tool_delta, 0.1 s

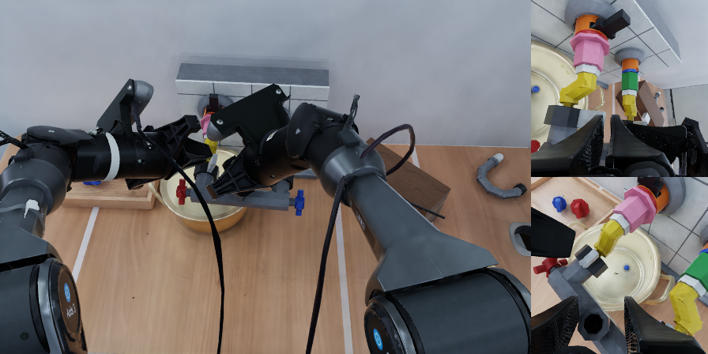R -37 531 452, -44 78 44, 76 7 64, 40. L -96 507 469, 67 53 53, 63 -78 -2, 9. Camera 702, 0 77 64, 100 0 0

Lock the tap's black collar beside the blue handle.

R497501498500499501503 L521520480495518472504
